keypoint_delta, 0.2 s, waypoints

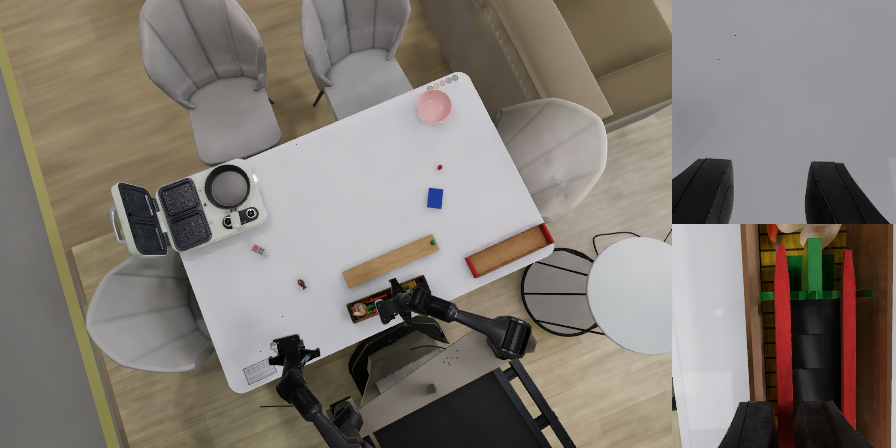R 179 1400 -67, -24 97 -8, -35 -1 94, 6. L -140 1338 -190, -5 93 37, 99 -1 15, 25. Camera 1497, -1 99 15, 100 1 0

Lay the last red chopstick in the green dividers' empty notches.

R499506499499499501502499493 L500500500504500501495500500
